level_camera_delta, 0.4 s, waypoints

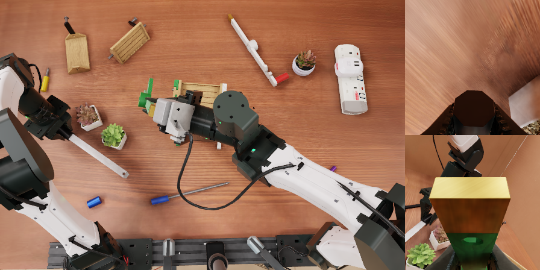R -108 615 252, -93 12 35, 26 -46 85, 20. L -366 835 268, 17 97 -16, 56 4 83, 24. Camera 880, -1 95 30, 100 1 0

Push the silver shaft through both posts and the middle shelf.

R500500500499500500480 L500492502502502500476
